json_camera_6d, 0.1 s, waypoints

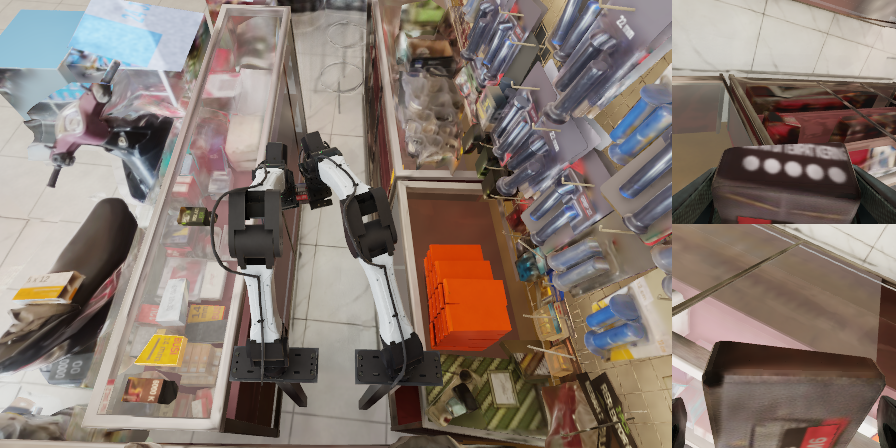R -75 -104 1131, -23 21 95, 29 95 -14, 97. L -145 -89 1124, 6 11 99, -21 -97 12, 63. Camera 1119, 2 -51 -86
{"right": {"position": [-0.075, -0.104, 1.131], "rotation": [0.929, -0.238, 0.283, 0.286, 0.948, -0.143], "gripper": 0.097}, "left": {"position": [-0.145, -0.089, 1.124], "rotation": [-0.977, 0.212, 0.035, -0.206, -0.971, 0.122], "gripper": 0.063}}

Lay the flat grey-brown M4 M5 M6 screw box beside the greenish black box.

{"right": {"position": [-0.068, -0.110, 1.102], "rotation": [0.929, -0.242, 0.282, 0.291, 0.946, -0.147], "gripper": 0.098}, "left": {"position": [-0.204, -0.087, 1.108], "rotation": [-0.998, 0.057, -0.041, -0.063, -0.986, 0.155], "gripper": 0.040}}
